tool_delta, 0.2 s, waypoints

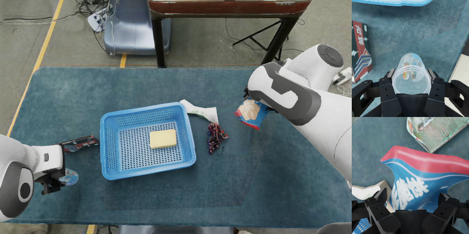R 293 694 367, -17 98 14, 83 22 -52, 80. L -396 704 105, -1 100 -1, 27 0 -96, 49. Camera 853, -1 91 41, 100 1 0

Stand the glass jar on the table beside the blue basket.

R504495495499501501499 L501502499500500500460
